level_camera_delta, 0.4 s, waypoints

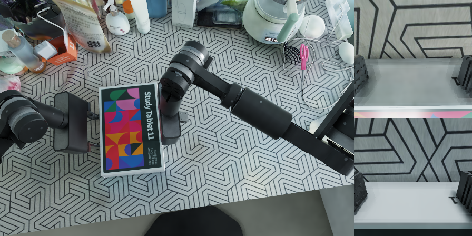R -33 801 239, -10 100 0, 10 1 -99, 80. L -232 802 220, 34 94 6, -11 -2 99, 80. Camera 840, 0 95 31, 100 0 0

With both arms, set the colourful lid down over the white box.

R499504499501500501500 L503503499500500500500
